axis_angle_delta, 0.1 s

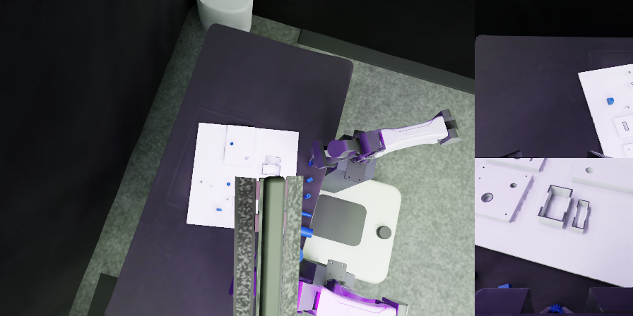R 166 -172 28, 64 30 -71, 43 -90 0, 12. L 334 245 212, 74 -2 -68, -3 -100 0, 73. Camera 382 144 1338, 5 -20 -98, -97 -25 1

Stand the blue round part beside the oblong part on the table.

right position: -0.2 -0.1 -0.4; rotation: -0.50 0.59 0.63 0.7; gripper: 0.0
left position: 0.0 0.0 0.0; rotation: 0.07 1.00 -0.06 0.1
